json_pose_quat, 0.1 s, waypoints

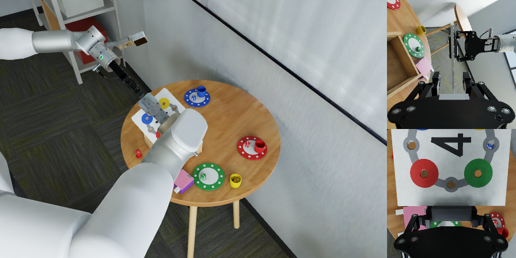R 511 -97 183, 31 53 -79, 90 10 42, 50. L 467 89 233, 23 -93 -29, -39 -37 85, 31. Camera 223 -614 911, 35 56 -75, 86 -51 2
{"right": {"position": [0.511, -0.097, 0.183], "rotation": [0.045, -0.591, -0.739, -0.320], "gripper": 0.050}, "left": {"position": [0.467, 0.089, 0.233], "rotation": [0.555, 0.799, -0.095, 0.211], "gripper": 0.031}}

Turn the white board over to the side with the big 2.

{"right": {"position": [0.511, -0.096, 0.183], "gripper": 0.008}, "left": {"position": [0.468, 0.078, 0.232], "rotation": [0.565, 0.794, -0.090, 0.204], "gripper": 0.032}}
